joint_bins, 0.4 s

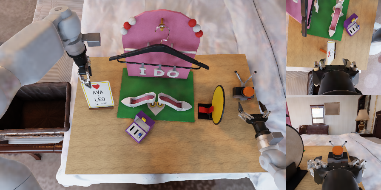R joints -27 19 -43 83 76 28 4, 609 -413 153, 96 18 -20, 18 -98 -2, 100. L joints -70 -60 126 -67 -58 22 77, 537 324 325, -13 -4 -99, -96 -25 14, 66. Camera 167 26 1077, 40 8 -91, 14 -99 -2

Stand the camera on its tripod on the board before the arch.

121 136 135 123 123 127 137 255 128 128 128 128 128 128 128 167
